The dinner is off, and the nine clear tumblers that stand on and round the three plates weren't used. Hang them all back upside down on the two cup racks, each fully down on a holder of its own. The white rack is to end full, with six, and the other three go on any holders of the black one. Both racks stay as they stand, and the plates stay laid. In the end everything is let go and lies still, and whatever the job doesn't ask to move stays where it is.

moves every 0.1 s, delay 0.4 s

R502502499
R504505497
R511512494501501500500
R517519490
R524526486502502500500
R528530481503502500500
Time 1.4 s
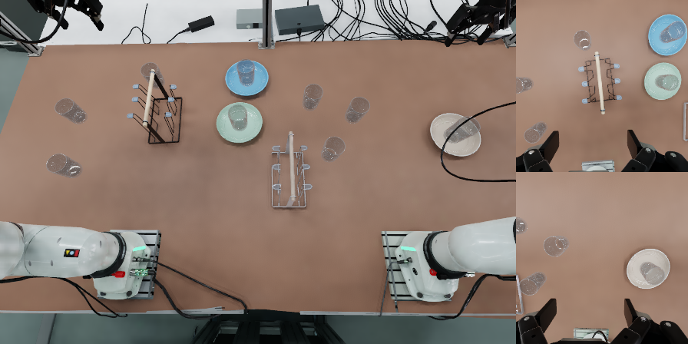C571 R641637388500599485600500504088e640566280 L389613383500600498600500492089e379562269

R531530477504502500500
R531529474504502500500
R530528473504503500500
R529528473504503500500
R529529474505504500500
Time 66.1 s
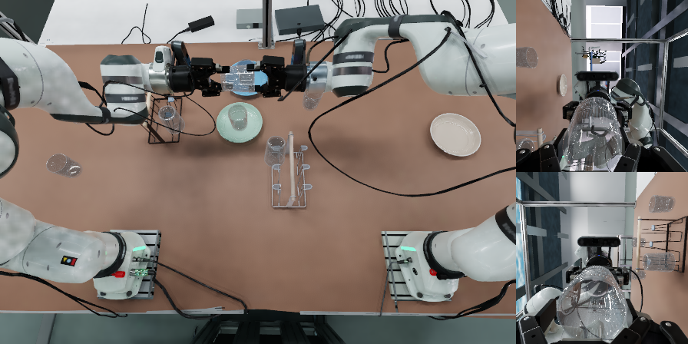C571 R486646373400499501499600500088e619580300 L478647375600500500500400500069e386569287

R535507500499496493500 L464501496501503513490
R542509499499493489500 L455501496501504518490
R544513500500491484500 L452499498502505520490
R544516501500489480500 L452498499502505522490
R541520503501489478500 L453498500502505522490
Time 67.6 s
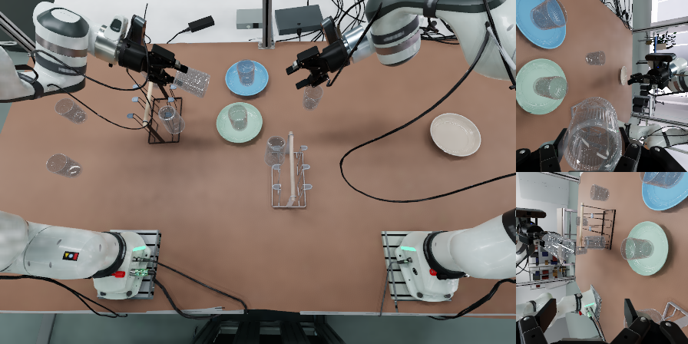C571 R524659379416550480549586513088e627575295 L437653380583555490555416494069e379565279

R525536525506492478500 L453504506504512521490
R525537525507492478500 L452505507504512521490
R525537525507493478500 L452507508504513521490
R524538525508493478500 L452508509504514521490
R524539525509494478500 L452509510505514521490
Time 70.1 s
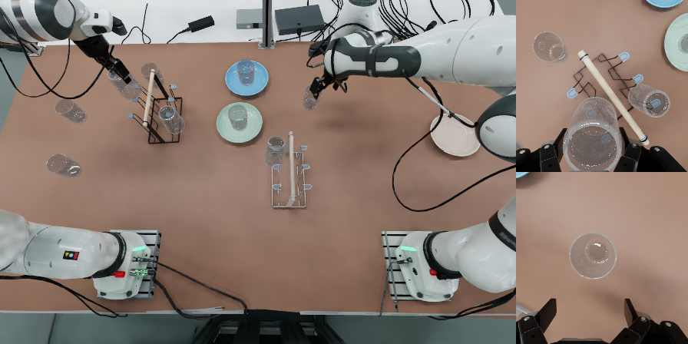C571 R561700397496600496588505546088e614584303 L379668394505600498582495443069e378566280

R496512508504499497500 L495496493501507503490
R496512507503498497500 L496495493501506503490
R496512507503498497500 L496495493501506503490
R496511506502499498500 L497496494501505503490
R496508505 L499497495501503502490
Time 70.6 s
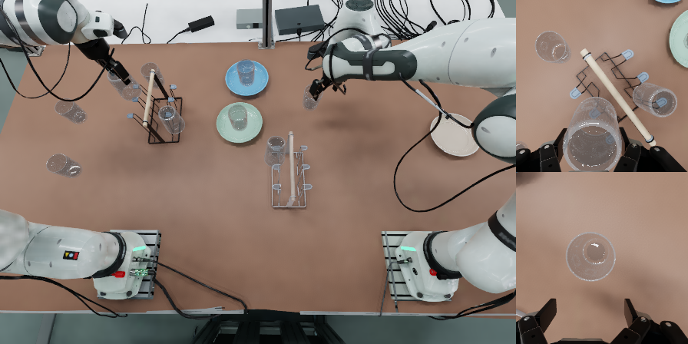C571 R561702397498600497589504546088e613584303 L377670394503600499581497441069e378566280

R498503505 L499498497
R499499505
R500496504
R500497502 L499502502
L500501502
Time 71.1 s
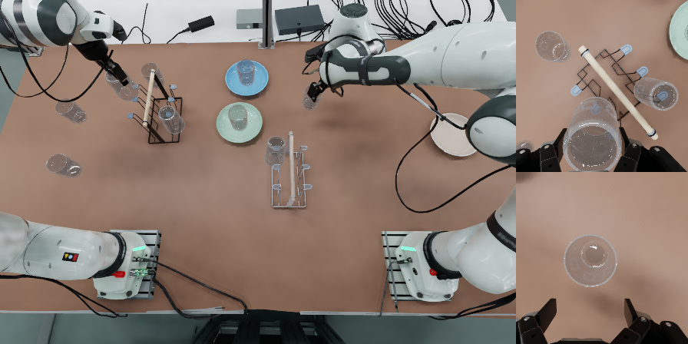C571 R560706398500600499588500548088e612586304 L376668392500600500578500437069e378565278

L500501502
R501500498 L500501502
R501500498 L500501502
L500501502
L500501502
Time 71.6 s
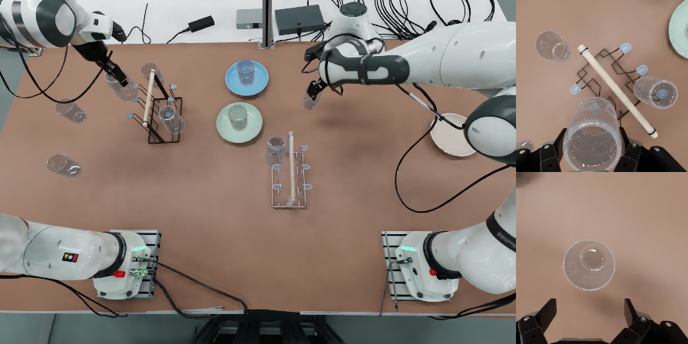C571 R560705399500600500588500547088e612586304 L376668392500600500578500437069e378565277

L500501502
L500501502
L500501502
L500501502
L500501502
L500501502
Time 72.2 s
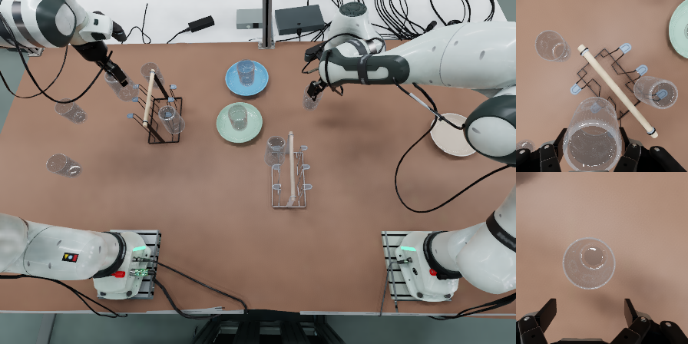C571 R560705399500600500588500547088e612586304 L376668392500600500578500437069e378565277

L500501502
hold
hold
hold
hold
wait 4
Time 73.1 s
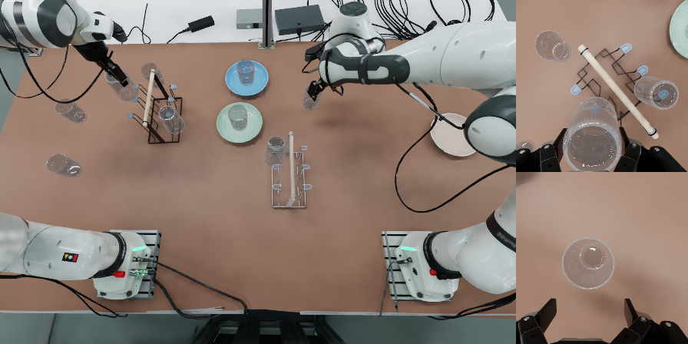C571 R560705399500600500588500547088e612586304 L376669392500600500578500437069e378565278

hold
R497504501 L501504500
R494508502 L501508501
R493515505 L501515501
R492521508 L501520501
R491525515 L501527501
R489528520 L501531499
R486526524 L502537497
R485523527 L502541496
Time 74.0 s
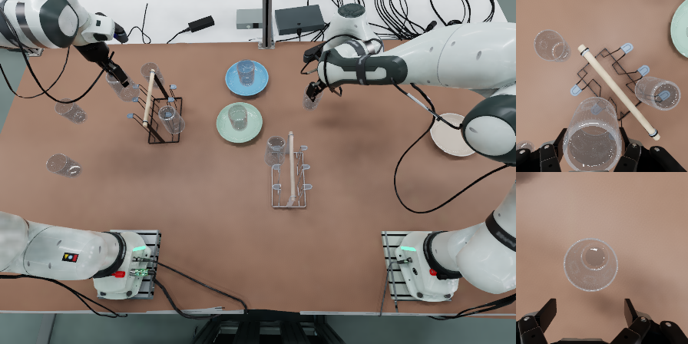C571 R559707399500600499588500548088e611588306 L376671393499600500578500437069e378565279

R486517525 L502543495
R488511522 L502543495
R492505514 L502540495
R495501508 L502537495
R498499504 L502530496
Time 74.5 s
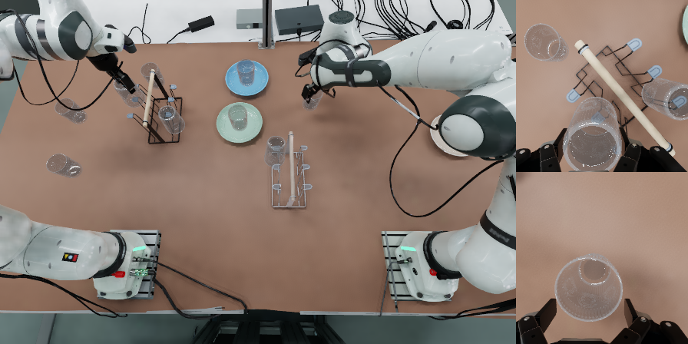C571 R555716405500600499588501548088e608596311 L376684394498600499577501437069e379568285

R499498501 L503525496
R499498501 L502515496502499498490
L501508497502499498490
R499499500501500499494 L501503497502499498490
R500500499501500499494 L500501496502499498490
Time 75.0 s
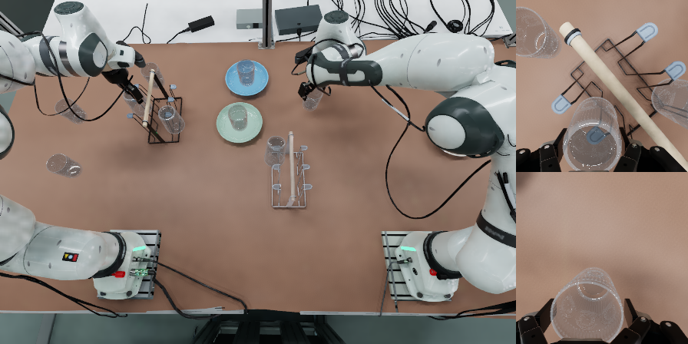C571 R554718409500600499588501548088e607601314 L376698393498600499577501436069e380571291

R500500499501500499489 L500501496502499498490
R500500499501500499495 L500501496502499498490
R500500499501500499482 L500500496502499498514
R501500499500500500484 L500498497501499498507
R501500499500500500460 L501496497501499498507
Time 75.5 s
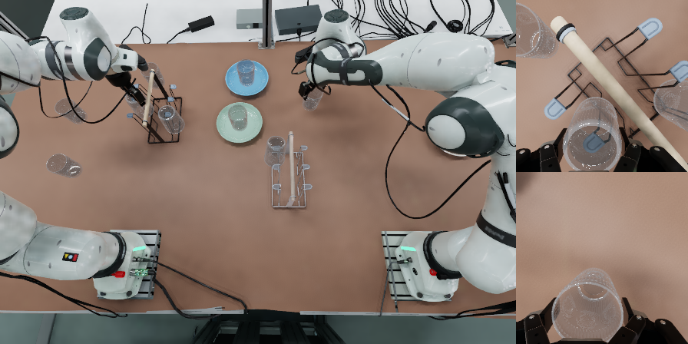C571 R554717409500600499588501548082e607601314 L376699393498600499577501436069e380571292

R501500500500500500460 L502496496
R501494500500500500460 L504492494
R501488500 L504487495
R501472499499501501490 L506472496498500498500
R500456499499502503490 L508458495496499497500
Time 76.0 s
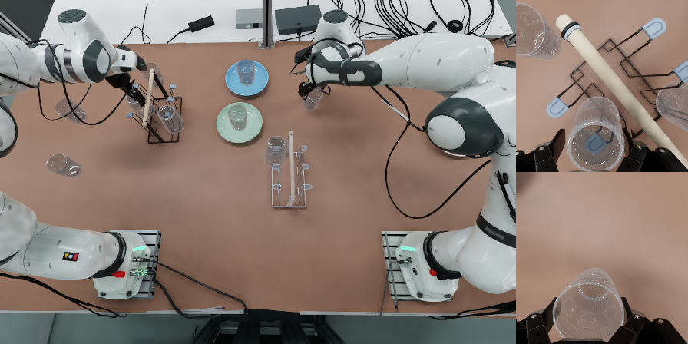C571 R553717409500600500588500548080e606601314 L375700394499600501578502437076e379571291

R498439498496504507490 L516443494493495494500
R495429497494507512490 L522433496491492491500
R488428494492509518490 L532435497489489487513
R482431492490511522490 L539442498488486485513
R474439489490511525490 L545455499487485483513
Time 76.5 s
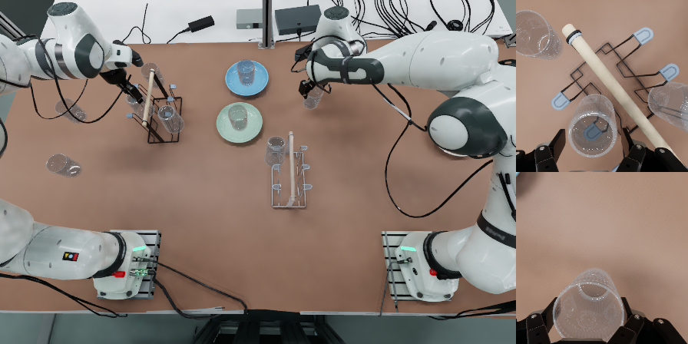C571 R553713409500600500588500547080e607599313 L377692393501600501579500439076e379569287

R467444487490510526490 L548465500486485482500
R462451486491509525490 L547475500486486481500
R459456484492507525490 L544481501487488482500
R466464486494505520490 L533490504489491486500
R466467485495505520490 L531493505489491486500
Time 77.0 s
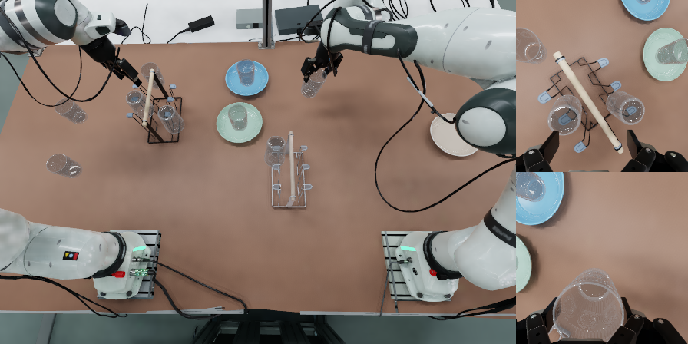C571 R549690408480598493592521533080e614591310 L390669390522597492584477451089e378566281

R464468484496506521490 L533493505489491485500
R468471486497505520490 L530495505490493486500
R466471485498505521490 L530495504490493485500
R464470484498506522490 L532494504489493484500
R468472486499505520490 L528495503490494486500
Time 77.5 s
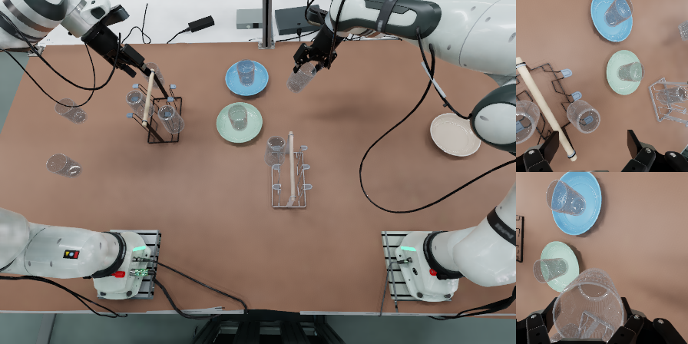C571 R534678404454588487586547519080e617588309 L406659387547587486581451467089e377567282

R467473486499505520490 L528495503490494485500
R465472486500506521490 L530495502490494484500
R468474488500506520490 L527497501491494485500
R467474487500506520490 L527498500491494484500
R466474487500506521490 L528498499492495482500
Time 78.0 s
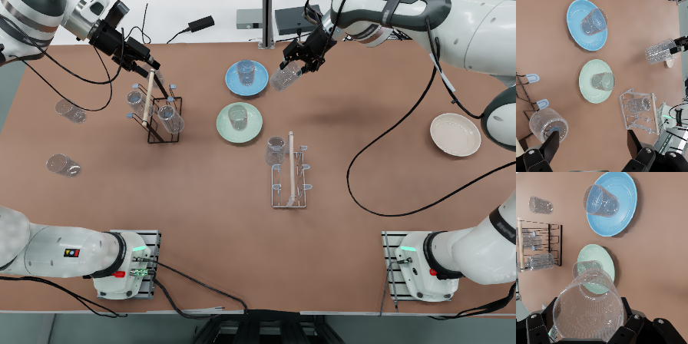C571 R521672399437577487576564511080e618586308 L416655387564576485572435477089e377567284

R470475489501505519490 L526499498493496484500
R468475489501505520490 L526499498494496483500
R466474490501505521490 L527499498494497481500
R468476492501505519490 L525500498495497482500
R466477494502505520490 L524501498495498482500
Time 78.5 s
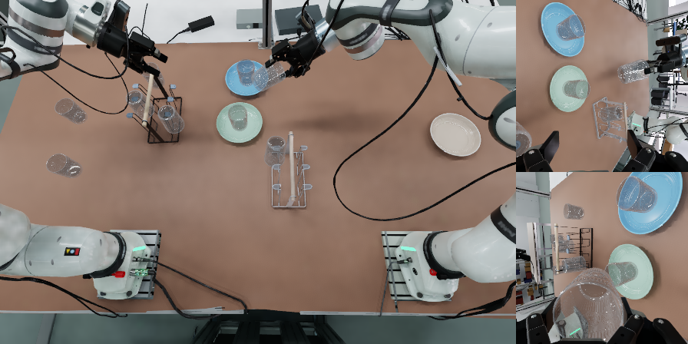C571 R506666394421560490560580504080e619585307 L426651387579559487558420488089e376568285

R463477496501506521490 L525501498496497481500
R466479498501506520490 L523500498497498482500
R464479500501505521490 L524501498497498481500
R464478502501505521490 L524501499497498481500
R465476505502505520490 L523501499497498482500
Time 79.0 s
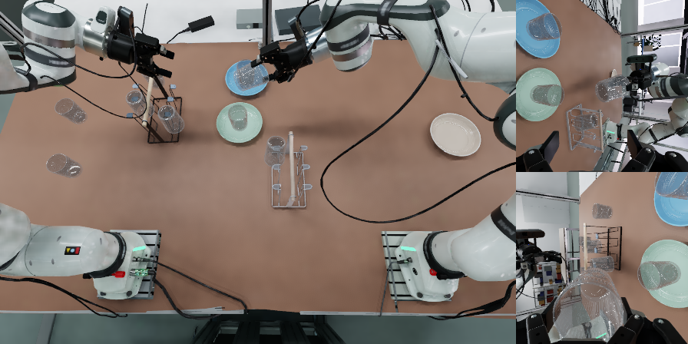C571 R491658388408539493539592501080e618586307 L436648387592538492538407496089e376568286

R475479511502505516490 L516503500498499487500
R478480514502505514490 L514504500498500489500
R481480515502506513490 L512502501499500490500
R481480514501506513490 L512502501499500490500
R483481513501505512490 L511503500499501490500
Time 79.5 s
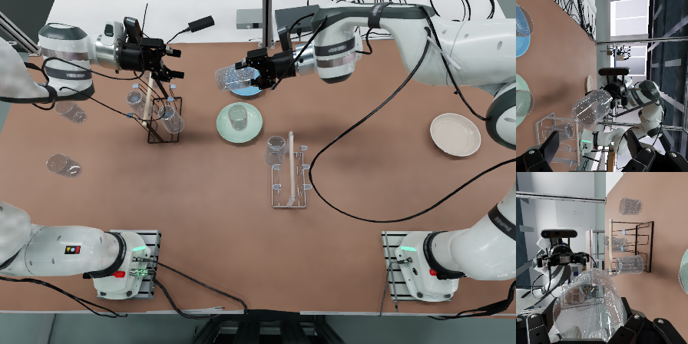C571 R478655383402521495521598499080e616590310 L443647386598518497518402499089e376569288

R485483512501505511490 L510504500499501491500
R487484513502504510490 L509504500499501492500
R490485513502504508490 L507505501499501494500
R490485512502504508490 L507504501499502494500
R490484512502504509490 L507504501499502494500
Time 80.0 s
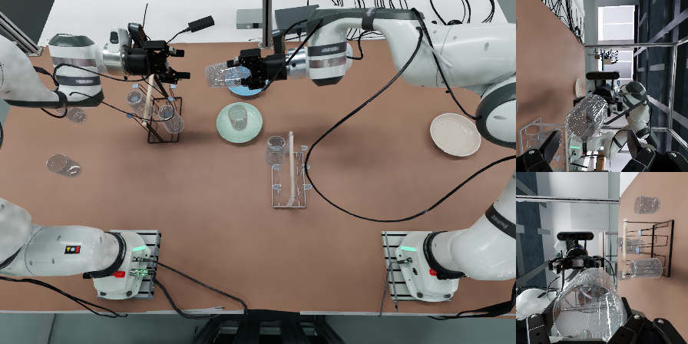C571 R472652383401511496511599498080e615594313 L447646386600509500509400499089e376570290

R488484510502504509490 L507503501499501494500
R489485510501504509490 L507504501499501494500
R492487510501504508490 L506505500499502495500
R495487511501503507490 L504505500499502496500
R497487512501503506490 L503505500499502497500
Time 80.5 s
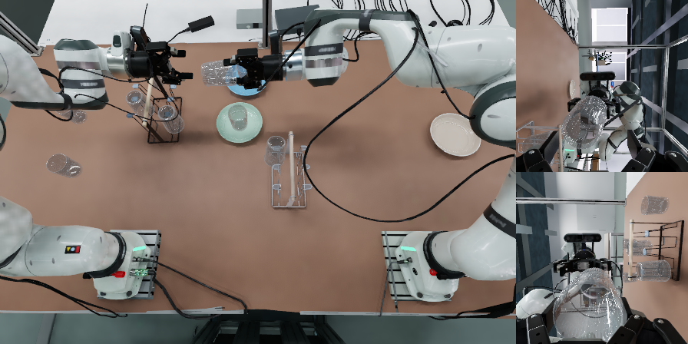C571 R470651383400507497507600499080e614596314 L448646386600505501505400499089e377571291

R497487512502503505490 L503504501499502497500
R497487511502503505490 L504504501499502497500
R498489509501503505490 L504504501499502497500
R498493505501502503490 L503504502
R499498502 L501502503
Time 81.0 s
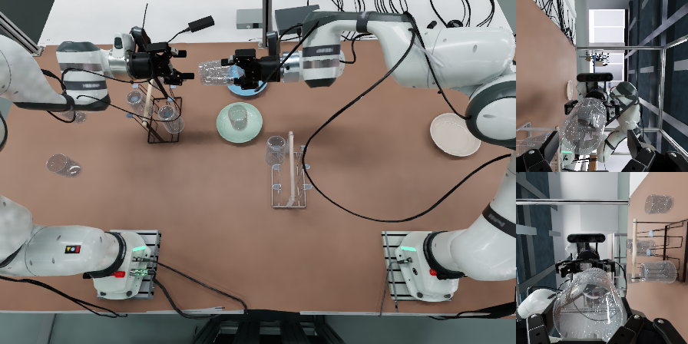C571 R468650383400504498504600498080e614597315 L449646386600503501503400499089e377571291

L500500504
L500498503
L500498502
hold
hold
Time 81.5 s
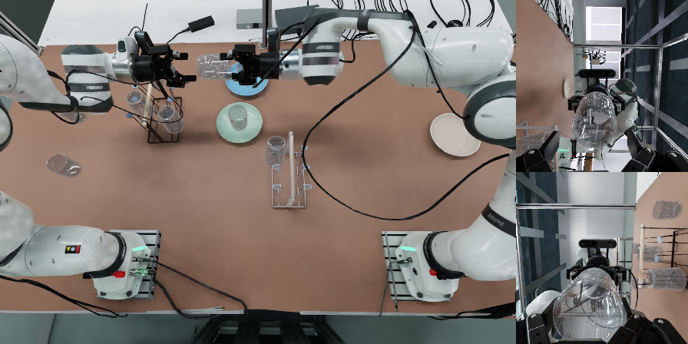C571 R467647386400500500500600500080e613598315 L449647386600499500499400501089e376572294

L500500498
L500500498
L500500498
L500500498
L500500498
L500500498
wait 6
L508501498
R501501499 L516501498
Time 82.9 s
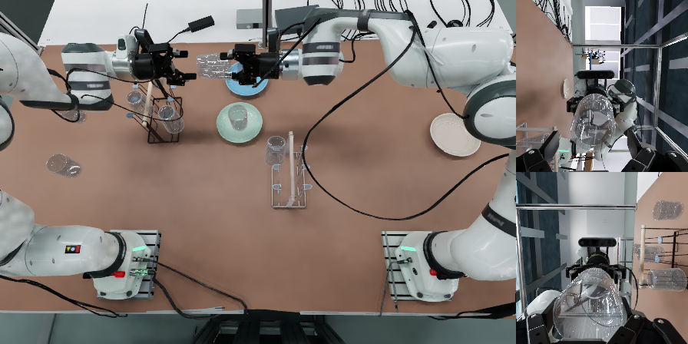C571 R467647386400500501500600500080e614598316 L450647387600499499499400500089e376573294

L525501499500501501500
L531501501
L527501504
L522499507
L513498508
L507498510
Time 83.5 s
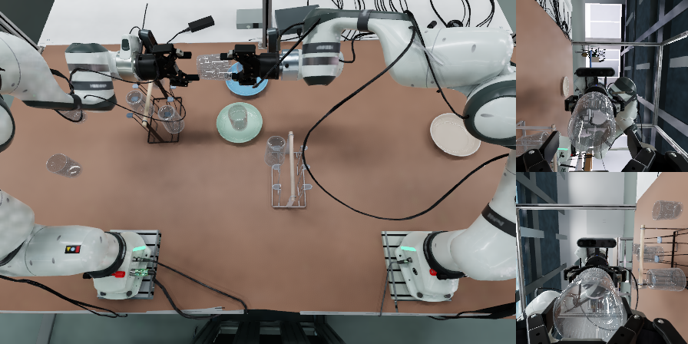C571 R467647386400500501500600500080e614598316 L453647385600499497499400501089e377573294

L504498510
L504498510
L504498510501498500491
L504497510501498500491
R501499500 L504498508500499500483
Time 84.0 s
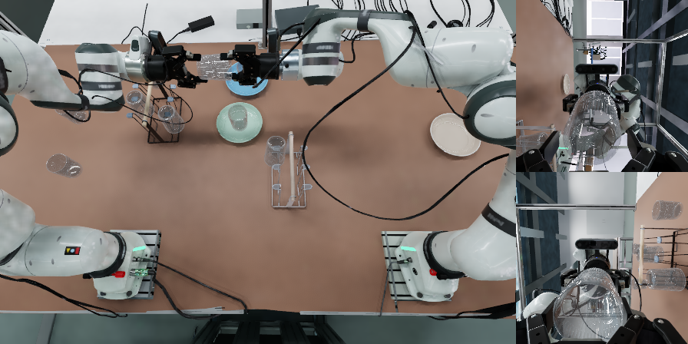C571 R467647386400500501500600500080e614598316 L459647384600500496500400501089e379573294

L503499506500499500491
L501501503500500500486
L500500502500500499494
R499501499 L499500501500500499479
R499502499 L499500501500500499482
R499502499 L499500501500500499460
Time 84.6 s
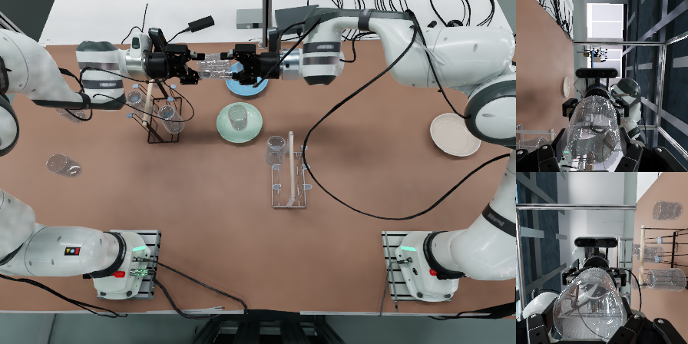C571 R467647386400500501500600500080e614598315 L460646386600501498501400500071e379573294

R499501499 L499499501500500499460
R499501499499500500514 L499499501500500499460
R499501499499500500509
R499500499499500500509 L499498501
R499500499499500500505 L499498501
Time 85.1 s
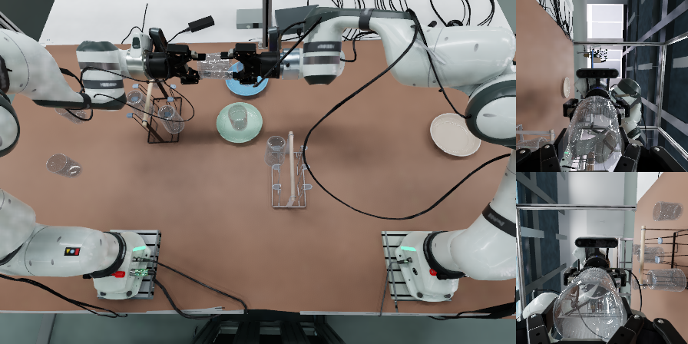C571 R468647386400500501500600500080e614598315 L460647386600501498501400500068e379573294

R503500501 L497497499501501501490
R506501502 L496496498
R515501502 L489497497501503506490
R523500502 L483499496501504510490
R533499501 L478501495501506516490
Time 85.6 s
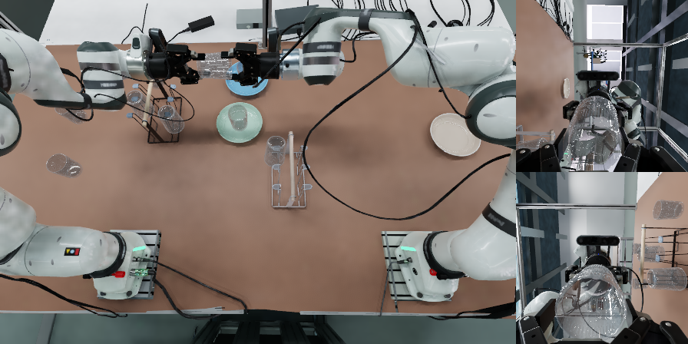C571 R467647385400500500500600500088e614597315 L460647387600500499500400501068e379573295

R539497500 L475502494501507522490
R543497499 L475501494501508526490
R544497497 L476501495502508529490
R543497496 L477501497504508530490
R542497495 L477503499505508531490
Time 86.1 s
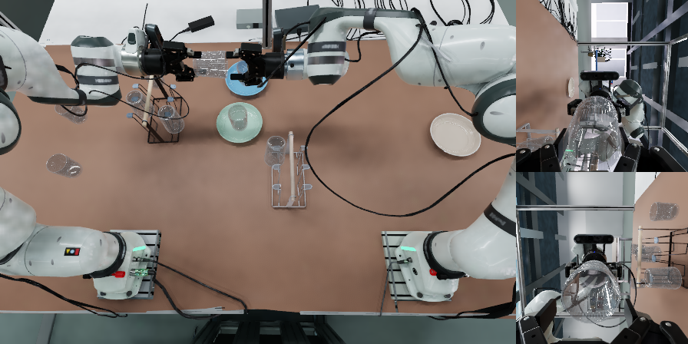C571 R472647386400501501501600499088e617596315 L456647389600507496507400500068e379573295

R541497495 L477505501505509531490
R541496495 L475506503506509531490
R541496496 L474507505506509530490
R541495496 L473507508507508530490
R541495497 L472507510508508529490
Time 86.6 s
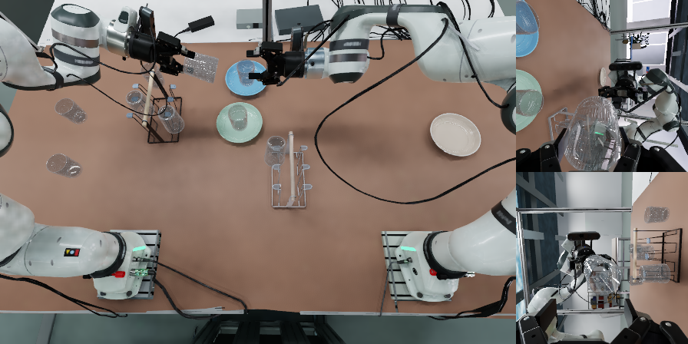C571 R488648386400501501501600498088e625589312 L447649389590540486540408495068e379571292

R541495497 L471508512509509529490
R541495497 L470508514509509528490
R541495497 L470509516510510528490
R541496497503499500500 L469511519510510528490
R541496496503499500500 L468511522511511527490
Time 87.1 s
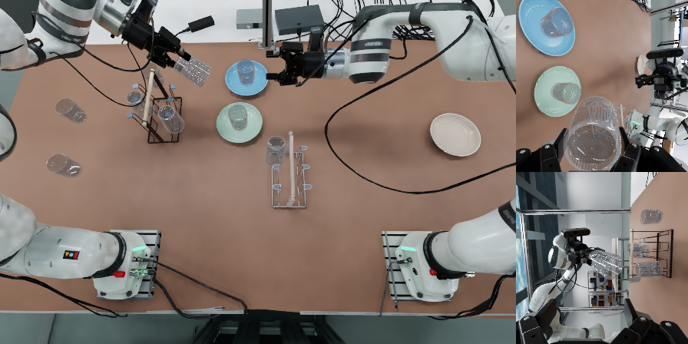C571 R503648386400501501501600497088e632583307 L439651391570568480566427483068e381571291

R541496496503498500500 L467512524512511527490
R541497495503498500500 L466512526513512526490
R542497494503498499500 L464513526513512525490
R542498494503498499500 L463513527514513524490
R537497494503497499500 L464514526514514522490
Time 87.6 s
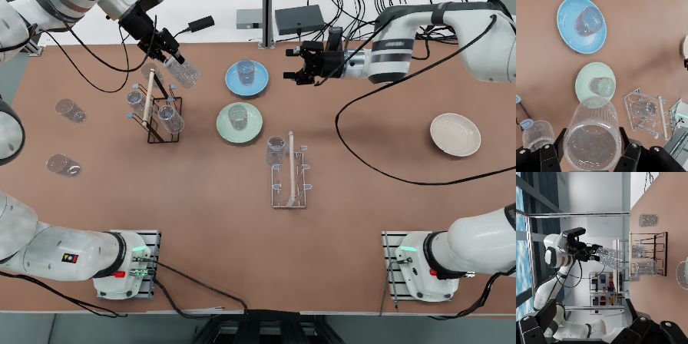C571 R517647387400499502499600497088e637579303 L430655395543588481581453466068e384572292

R531497494503497499500 L467514524513514519490
R524497494503497499500 L471512520511513516490
R516497494503497498500 L475511516509512513490
R511497494502497498500 L478510512508511510490
R508497495502497499500 L480508509507510509490
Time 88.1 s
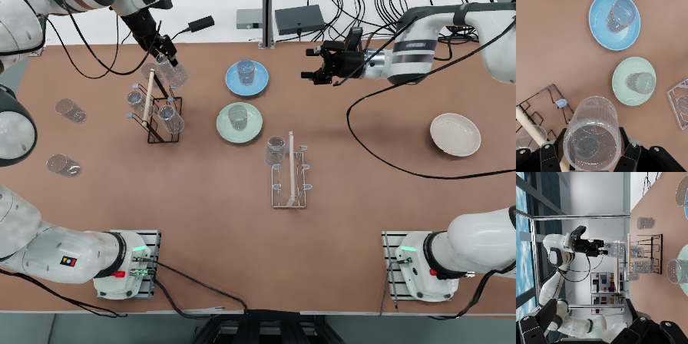C571 R530647387400499503499600497088e640576300 L421661402518598488585478452068e386573294

R507496495502497499500 L482507507507509508490
R507496495502497499500 L483505506507508507490
R507496496502497499500 L485502505506507506490
R507496496502497499500 L485502504505507506490
R506496496502497499500 L485502504505508506490
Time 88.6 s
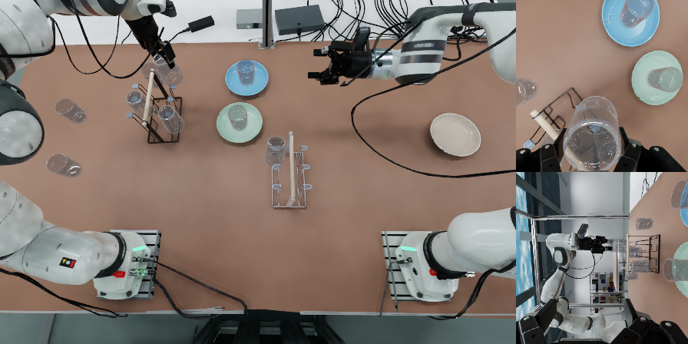C571 R534647386400499503499600498088e641575298 L415667406507600494582491444068e388574296

R505497496502498499500 L486501505505507506490
R505497496502498499500 L488500504505507506490
R504497497 L489498504505506505490
R503497498 L490497503504506505490
R502499499 L490496503504505505490
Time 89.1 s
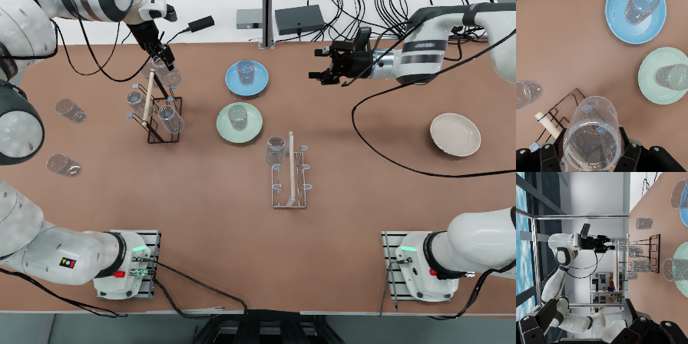C571 R535647386400499502499600498088e641575298 L414669407505600496581494441068e388575296

L489495503504505505490
L491495502503504503490
L494496499502503502490
L496496497
L498496496
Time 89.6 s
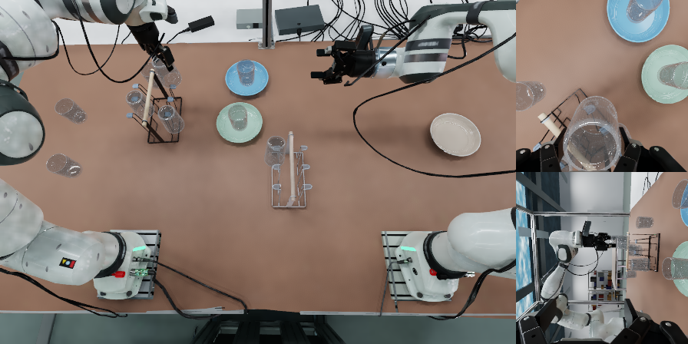C571 R536646385400500501500600500088e641574297 L412670408501600498579497439068e388574295

L500496496
L500498498
L500499499
hold
L501502501
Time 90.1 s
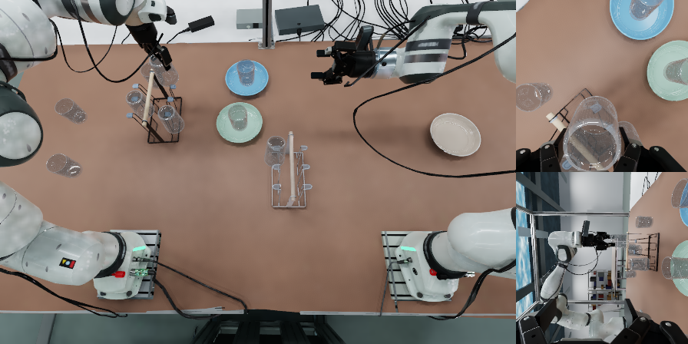C571 R536646385400500501500600500088e641574296 L411669408500600500578500437068e388574295

L501501501
L501501502
L501501502
L501501502
L501501502
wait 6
L500504503501500501490
R499499501 L500508504
L500515503
L499520502
L499528500
L498532499
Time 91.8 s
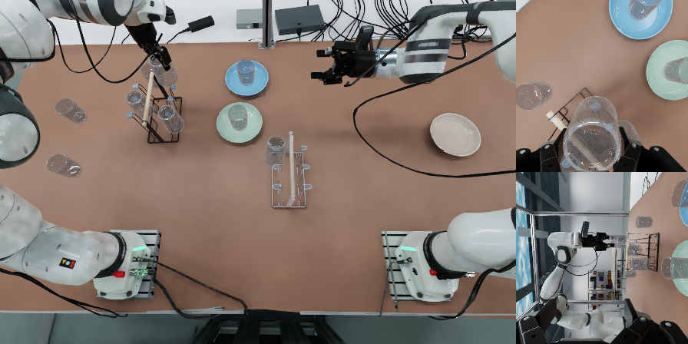C571 R536646385400500501500600500088e641574296 L411669408500600500577500437068e387573294

L498538498
L499542497
L499544497
L499545497
L499541497
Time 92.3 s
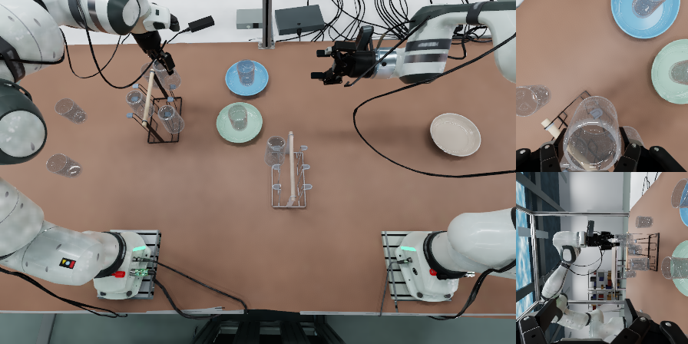C571 R536646385400500501500600500088e641574296 L411677409499600501577501437068e388575297

L499538497
L500531497
L500525497
L500515497
L500508496
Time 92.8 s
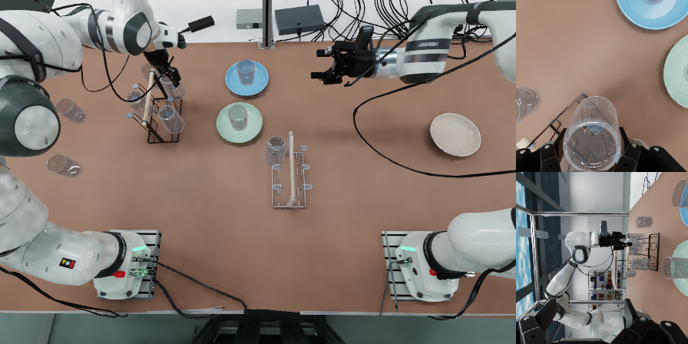C571 R536646385400500501500600500088e641574297 L410693409499600501577501436068e390579301

L500503495
L500501495
L500501495
L500501495
L500500495500499500514
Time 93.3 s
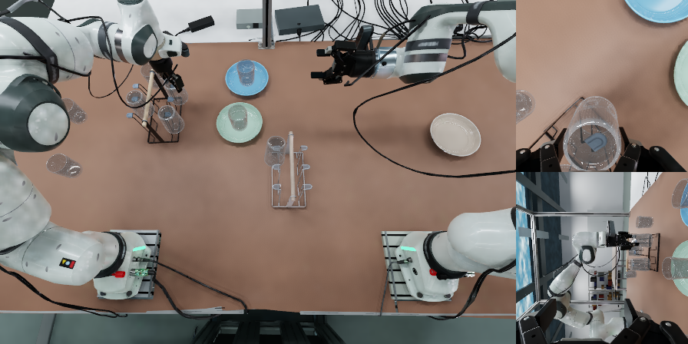C571 R536646385400500501500600500088e641574297 L410701410498600501577502436068e390582304

L501500495500499500507
L501499495500499500507
L501497496
L498491499
L498486499
R500500499 L499473499
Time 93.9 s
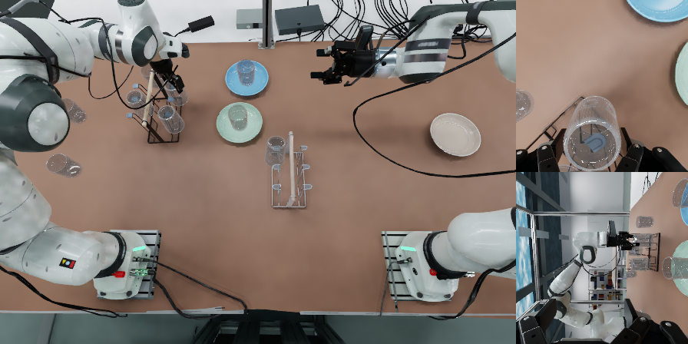C571 R536646385400500501500600500088e641574297 L411702409498600501577502437074e390581304

L499462498
R500501498 L504454495
R500501497 L509450494
R500501496 L517458490
R500501495 L524468488
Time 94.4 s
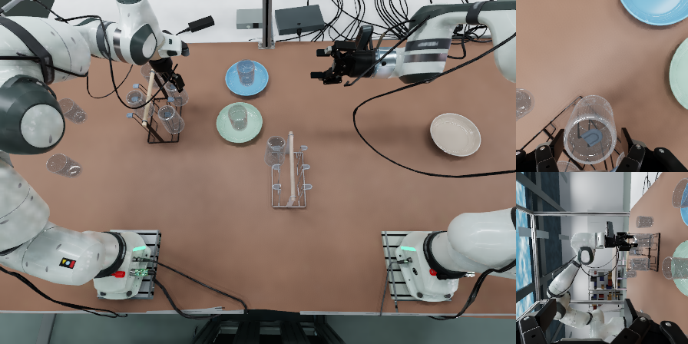C571 R536646385400500501500600500088e641574297 L411698408499600502578502437075e390579302

R500501494 L531483485
R501501493 L535495482498500501500
R501502492 L537504480
R502502492 L536509479
R502502491 L535511479
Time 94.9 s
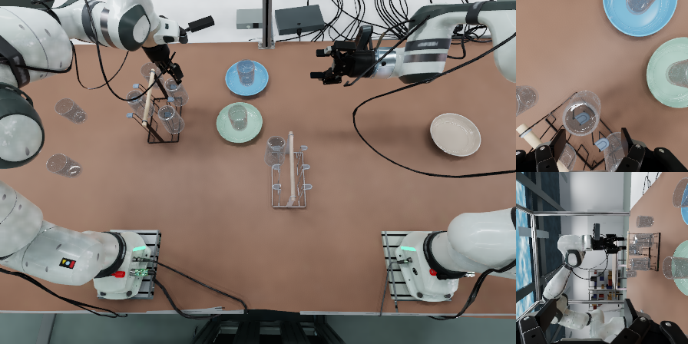C571 R535646385400500501500600500088e641574297 L417682404500600502578501437075e389574295

R502502490 L535511480
R502501490 L535512481
R503501489 L535513483501499501500
R503501489 L535515483
R503501489 L534516484
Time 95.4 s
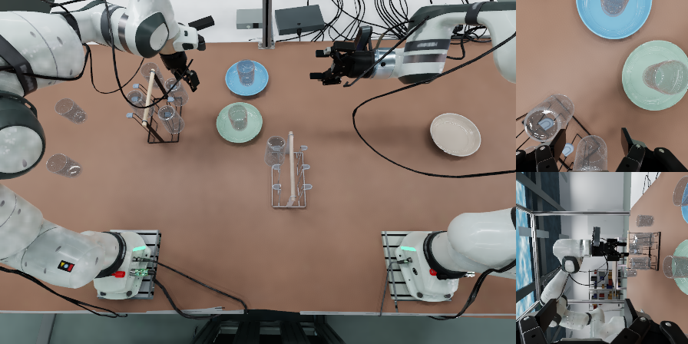C571 R535646384400500500500600499088e641574297 L432683396500600499578499438075e392573292

R504501489 L535517485
R504500488 L535518486502499500500
R504500488 L536520487
R504500488 L535522488
R505500488 L525518495
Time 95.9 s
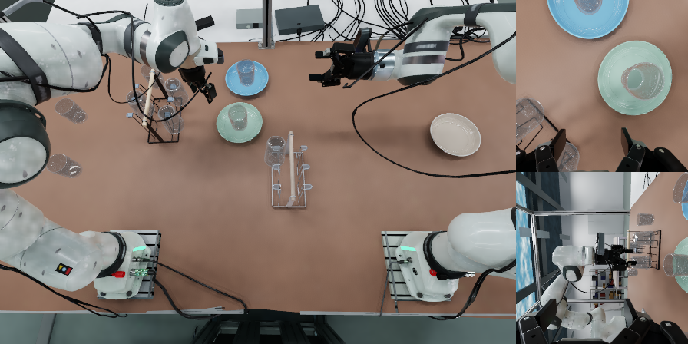C571 R535647383400499500499600498088e641574297 L448689386500600499579499438075e396573290

R505499488 L523520497
R505499488 L521520500
R505499488503501499500 L520521501
R505499489503501498500 L516518503501499501500
R505499489503501498500 L515517504
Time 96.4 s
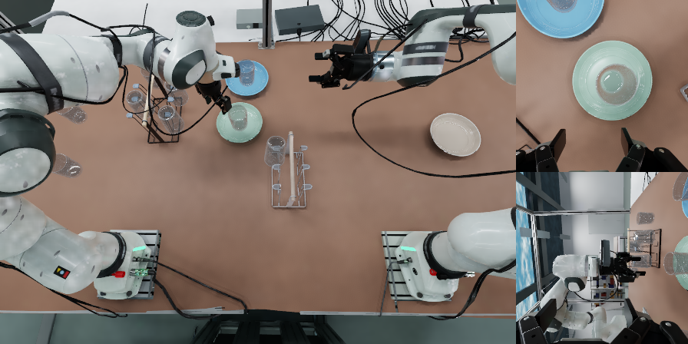C571 R534647382400499500499600497088e641574297 L459694378500600499579499439075e399574289

R505499489503501498500 L513516505
R505500489503501498500 L512515506
R505500490 L512515506
R505499493 L511515506
R504499496 L510513507
